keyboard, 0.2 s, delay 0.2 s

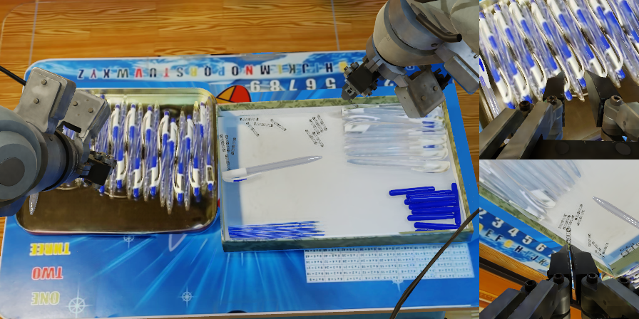R 137 810 581, -24 94 23, -70 0 -71, 3. L -171 859 510, 20 85 48, 91 2 -42, 19. Camera 916, 0 86 51, 100 0 0

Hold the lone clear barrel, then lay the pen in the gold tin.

R> x3 L> d31 r2 w2 k1 e8 j1 z7
